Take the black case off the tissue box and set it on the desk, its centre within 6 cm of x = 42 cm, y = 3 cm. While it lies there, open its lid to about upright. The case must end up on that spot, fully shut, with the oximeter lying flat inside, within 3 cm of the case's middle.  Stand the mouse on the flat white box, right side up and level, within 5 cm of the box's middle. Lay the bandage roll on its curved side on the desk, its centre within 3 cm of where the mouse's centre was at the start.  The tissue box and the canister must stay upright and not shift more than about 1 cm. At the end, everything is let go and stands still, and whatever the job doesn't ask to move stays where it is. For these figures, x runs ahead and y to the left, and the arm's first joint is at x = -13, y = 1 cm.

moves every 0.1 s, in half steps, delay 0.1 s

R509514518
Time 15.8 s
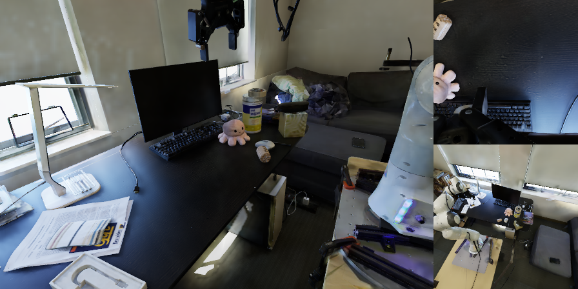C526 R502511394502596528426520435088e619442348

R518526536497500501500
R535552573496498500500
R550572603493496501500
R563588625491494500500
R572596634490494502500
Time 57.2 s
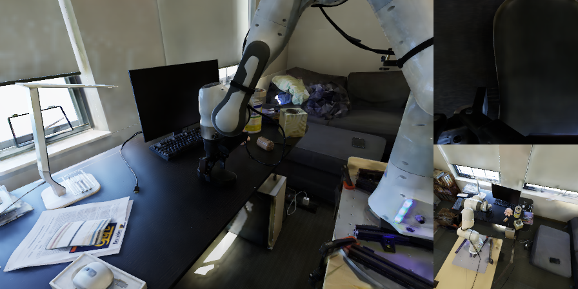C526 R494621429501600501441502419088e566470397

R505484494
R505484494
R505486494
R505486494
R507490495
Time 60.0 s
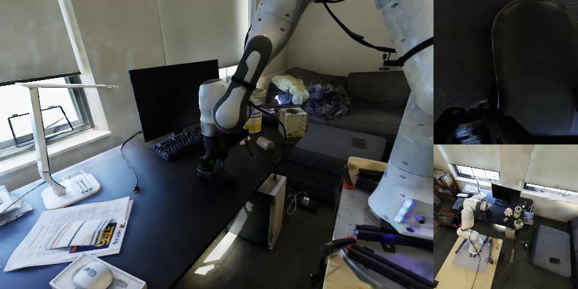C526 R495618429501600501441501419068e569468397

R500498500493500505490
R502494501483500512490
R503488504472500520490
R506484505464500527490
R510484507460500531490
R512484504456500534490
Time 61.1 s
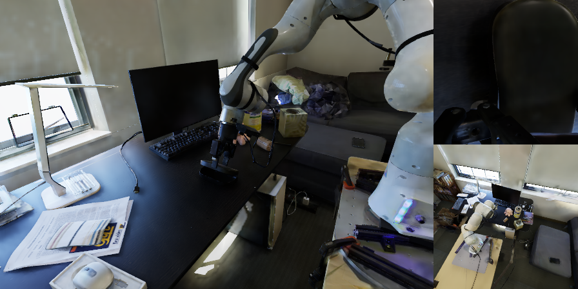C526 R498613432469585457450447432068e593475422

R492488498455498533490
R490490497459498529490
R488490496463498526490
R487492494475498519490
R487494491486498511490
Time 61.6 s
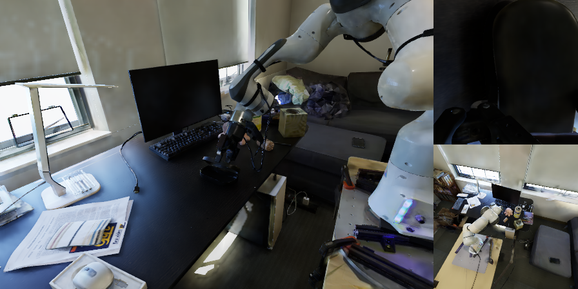C526 R499612433456566439461425447068e605486433

R487496487491498505490
R487496485
R492496485
R495498487
R499498488
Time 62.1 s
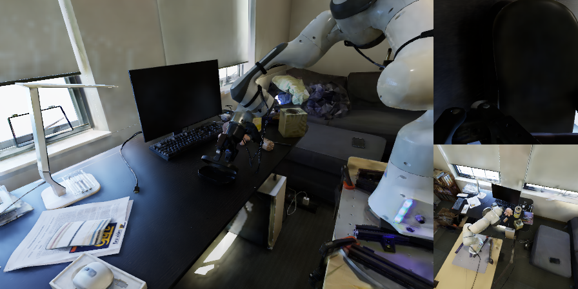C526 R497611433454563437464422449068e607489435

R499498493
R502500496
hold
hold
hold
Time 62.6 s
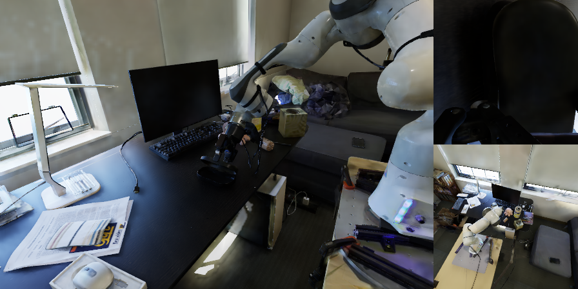C526 R497611432455562436464422449068e606490435

hold
hold
hold
hold
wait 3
R502500501502500501520
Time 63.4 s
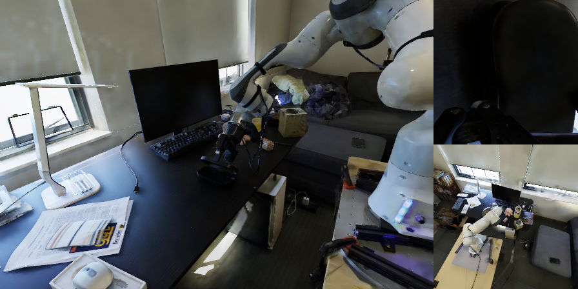C526 R497611432455562436463422450068e606490435

R500500500502500501520
R500500500502500501520
R500500500502500501514
R500500500502500501505
hold
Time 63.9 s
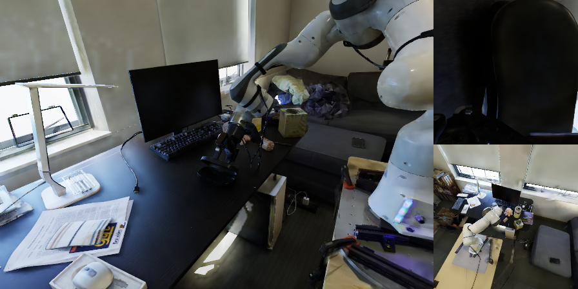C526 R497611432455562436463422450088e606489434

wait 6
R502492501513500491500
R504484502525500481500
R506472501538500472500
R512464499547498463500
R517466497553498457500
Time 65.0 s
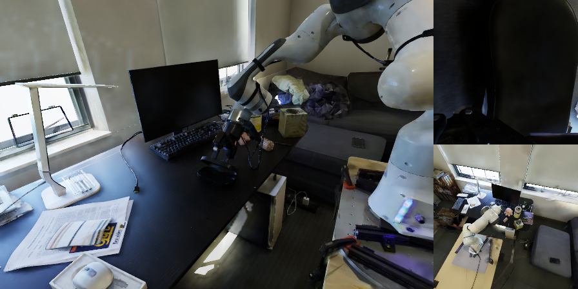C526 R495609433458573445458431441088e601482429

R521470497554500453500
R523478498556500454500
R522482500555502456500
R521486502554502458500
R521490503554504460500
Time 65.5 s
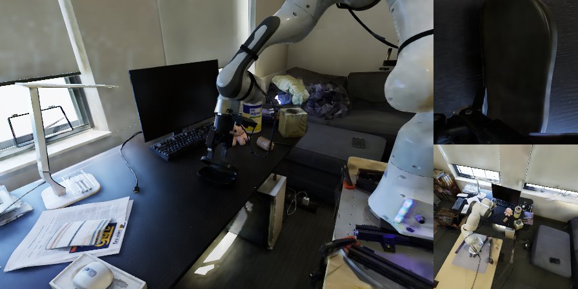C526 R496605432481594473446467422088e588466411

R517504502546504465500
R513518500541504471500
R513540502529504478500
R513560504521504486500
R513566506514504489500
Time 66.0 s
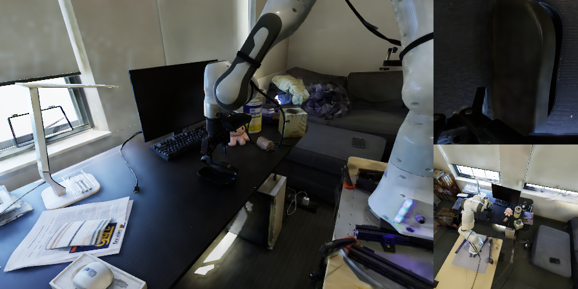C526 R496606431498600497443496418088e578462399

R510572507509504491500
R506558505505504494500
R503542504
R508526520
R516514535
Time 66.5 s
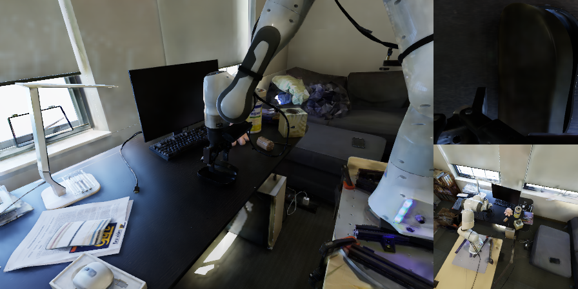C526 R498613431500600500442500418088e574464399

R524504546
R529494550
R533486550
R536478549
R539480544
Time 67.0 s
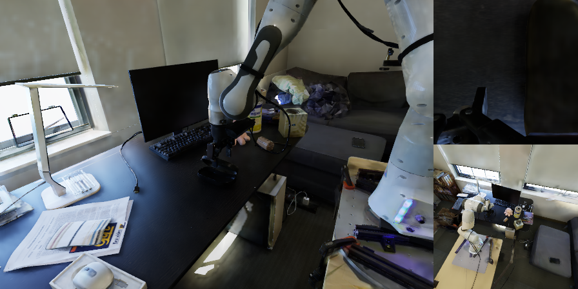C526 R502611440499600502441501420088e576464400

R541484538
R540490531496498494500
R540496527496498496500
R530500512496498496500
R522502500496498496500
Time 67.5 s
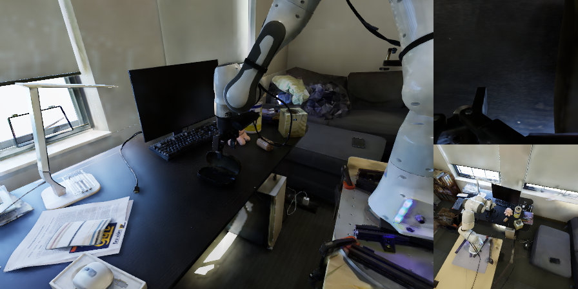C526 R507608449499600503441502419088e580462401

R514504489494498495500
R512504486494498495500
R512504486496498496500
R512504488496500496500
R511504492
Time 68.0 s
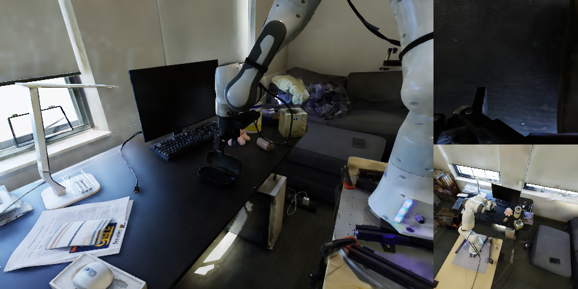C526 R508608448500600502441502419088e580462402

R509502495
R506502496
R503500499
hold
hold
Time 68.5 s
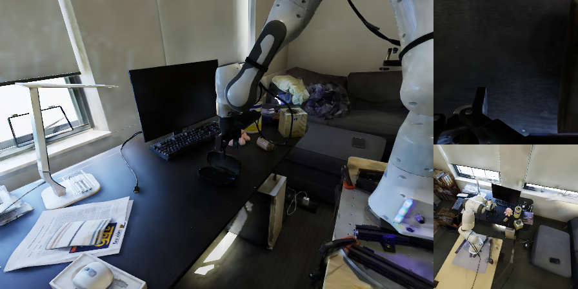C526 R509608448501600501441502419088e581461401

hold
R495478493
R492458489
R493422492502504501500
R498392499502508501500
R520370532504514502492
R540358562505518503492
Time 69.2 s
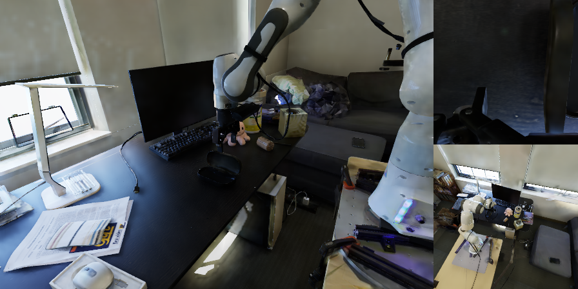C526 R508593449501600501437501422083e586456396

R562370600507520504490
R576388622507522504500
R578404635505522503492
R574414644505522503500
R566416646504522504492
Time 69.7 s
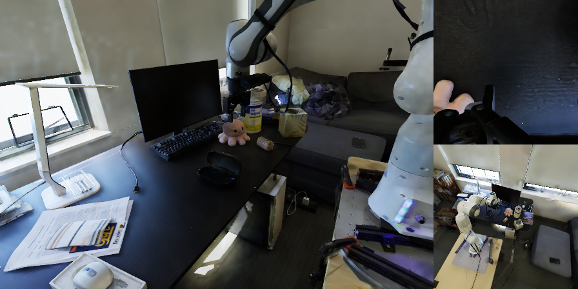C526 R522573468499600505428503431072e595450390

R562418649504522504500
R561420651503522504492
R561424655503522504500
R557438664503522504492
R553454676503522504500
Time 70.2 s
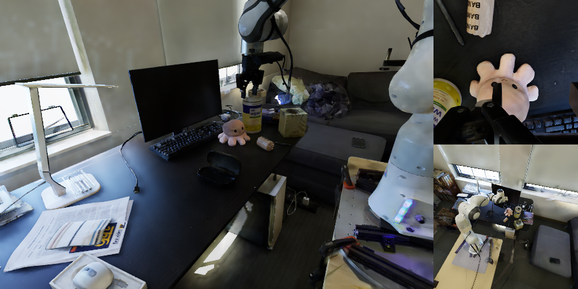C526 R537556494498600508419503442062e599451394

R549476685503522504492
R546494695503522504500
R542514699503522504492
R539526700503522504500
R531536685503518504494
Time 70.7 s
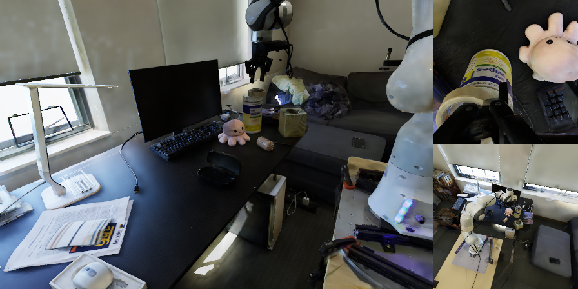C526 R549549523497599511411502454049e599458407

R524540668504516502500
R512538638502514501500
R507532613503510499500
R499524580503508499500
R496520554503506499500
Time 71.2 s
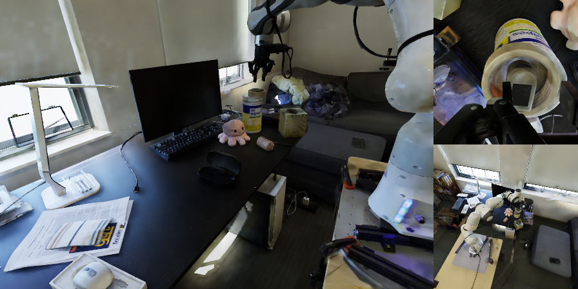C526 R554553543496599512408501461047e598471421

R495516538
R496514527
R497514523
R498516521
R497516519
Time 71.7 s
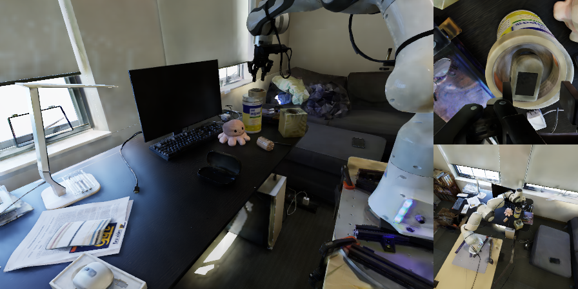C526 R554554546495599513408501461047e597475424

R498512517
R497504510
R500498504
R502494501
R505494498
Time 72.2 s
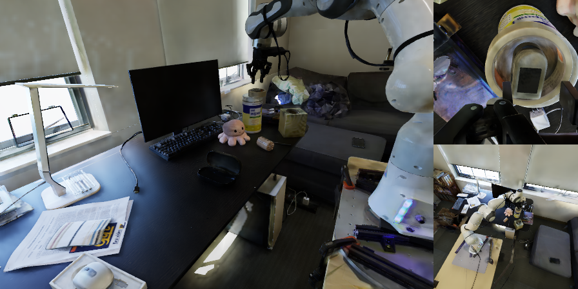C526 R553556548496599513407501463047e596478426

R505496498
R506498496
R504500496
R504500496
R503500495
R503500495
R503500495
R501514498498502499500
R497530501496506498500
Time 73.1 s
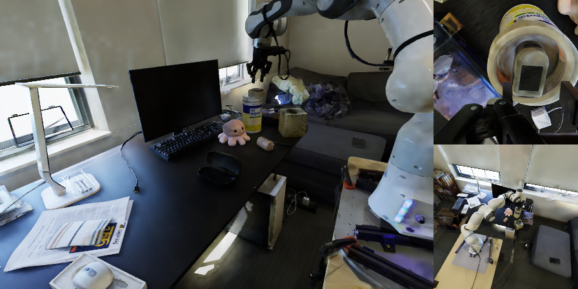C526 R553555548497599513407502463047e596478426

R496540504496508500500
R494548508496508500500
R495550511497508501500
R494548513497508501500
R493542514500508500500
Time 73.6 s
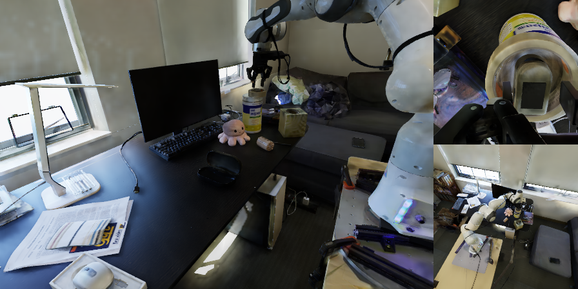C526 R554563547498600509405501467047e596480427

R491540518500506500500
R490528520
R491516522
R491508522
R492504521
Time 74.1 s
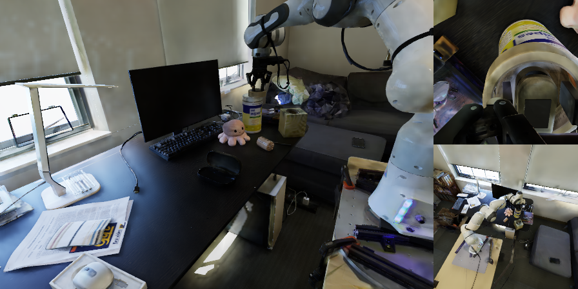C526 R554567547499600508405501470047e595483429

R493504519
R493504519
R492506516504502502460
R494506513504502502460
R496504509502500501460
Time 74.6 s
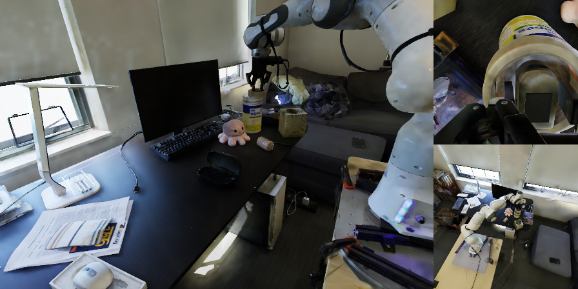C526 R553568548498600509405501470035e595484429

R497500505502500501465
R499502502500500500466
R500502500499500502466
hold
hold
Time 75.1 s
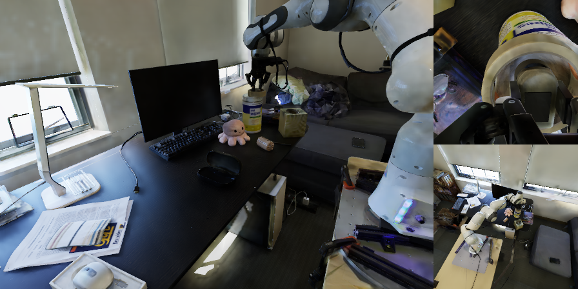C526 R553568549498600509404501470034e594485430

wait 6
R503498490
R505494480498500499490
R506478479
R507462477500498500490
R507442477502498501490
R506424474504498502490
R507406459504494500490
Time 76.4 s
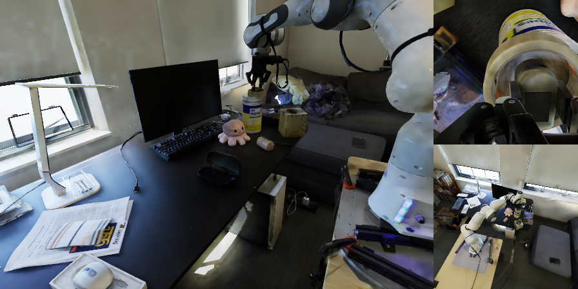C526 R553564550498599511404501471034e595482428

R506398443503492499490
R494414394502484496490
R480436352501478494490
R465468313500476491490
R460490293501474489490
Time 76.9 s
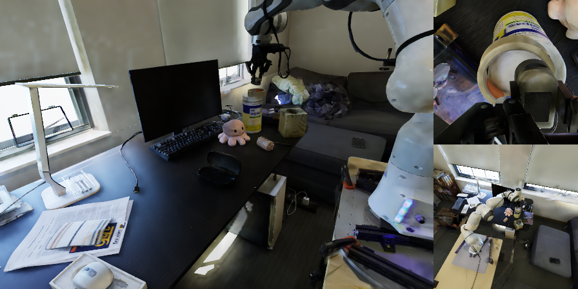C526 R549551539496599513406501465034e596470418

R460506284504474487490
R464516284506474487490
R467522287507476486490
R469524293509476487490
R464528302509478487490
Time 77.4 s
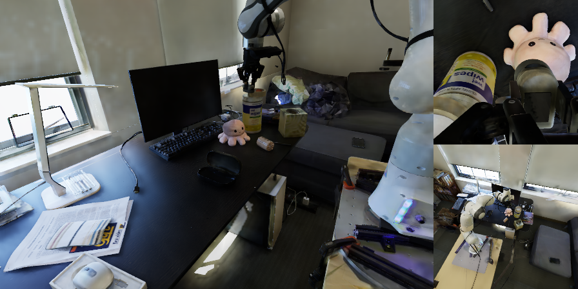C526 R535556505499599513413505450034e596454400

R461532309510478489490
R457538316510478489490
R455540324512478490490
R453542329512478490490
R451544333512478490490
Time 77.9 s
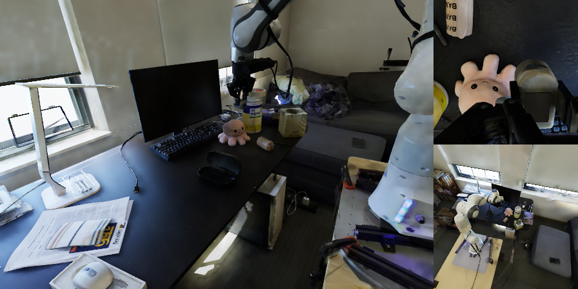C526 R521565473501599515421510439034e596449387

R449544337511478492490
R449544341511478492490
R448552347511478492490
R449560354511478492490
R449576368511478492490
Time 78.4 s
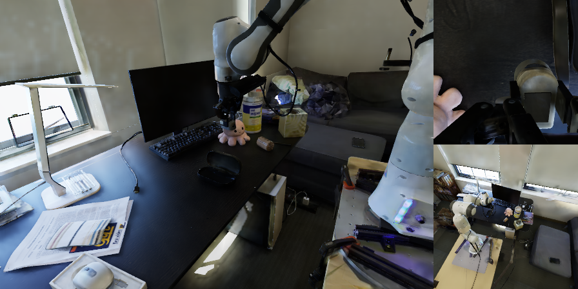C526 R508576444504598518431516430034e591448382

R449592379508478493490
R455598402507480495490
R461596421506482496490
R472576444506486496490
R477556462505488498490
